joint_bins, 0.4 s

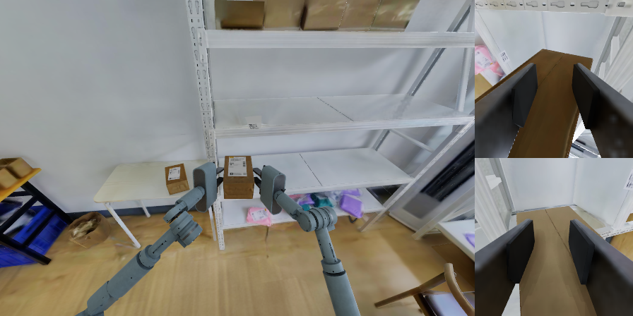R joints 132 -95 -102 -99 9 52 88, 682 -86 402, 90 34 -28, -30 -1 -95, 37. L joints -121 -95 144 -111 30 66 -133, 678 63 407, 88 -31 -37, 39 1 92, 38. Base. Camera 168 -1 883, 80 -1 -61, 0 -100 1

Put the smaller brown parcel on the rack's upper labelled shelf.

135 128 129 122 127 141 131 104 119 126 131 124 124 140 129 104 128 128 128
